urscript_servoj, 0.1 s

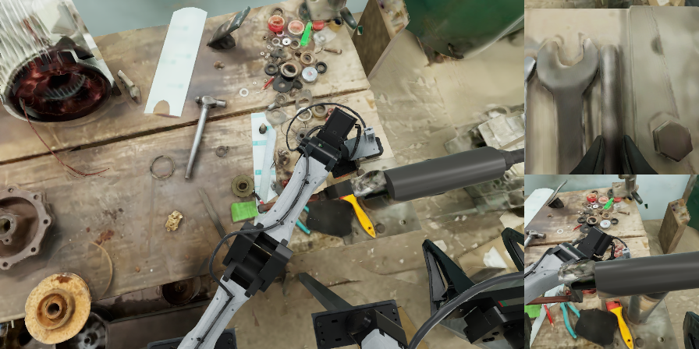R joints -43 58 102 -87 -35 -25, 189 -246 416, 83 0 -55, -2 -100 -3, 98. L joints -42 160 142 -42 31 34, 405 -288 8, -3 -67 -74, -99 -5 9, 13. Camera 235 -4 757, 22 -4 -97, -16 -99 0
servoj([-0.7473, 1.0072, 1.7870, -1.5139, -0.6045, -0.4352]) # right
rq_move(0) # right
servoj([-0.7373, 2.7846, 2.4774, -0.7374, 0.5452, 0.5982]) # left
rq_move(222) # left

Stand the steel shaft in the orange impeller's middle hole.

servoj([-0.7363, 2.7833, 2.4874, -0.7536, 0.5519, 0.5958]) # left
rq_move(255) # left
